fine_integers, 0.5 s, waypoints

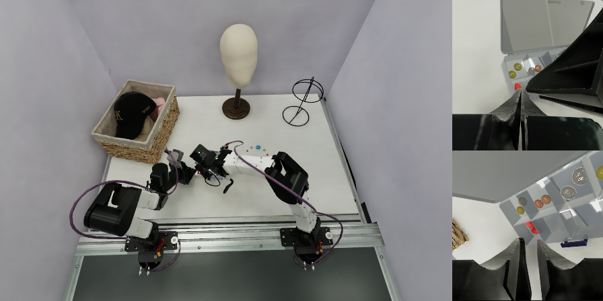R 288 117 42, 48 22 -85, -63 -59 -51, 21. L 289 149 40, 74 -59 -32, -48 -80 36, 0. Camera -170 16 945, 53 -1 -85, -3 -100 0
28775,11719,4228,-24327,11162,-5009,2070,28907,14872,3996,21405,-2998,13364,0

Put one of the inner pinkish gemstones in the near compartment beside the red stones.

28601,1079,9033,-26858,8668,-4424,1994,27850,15081,2483,21860,-2895,12533,0
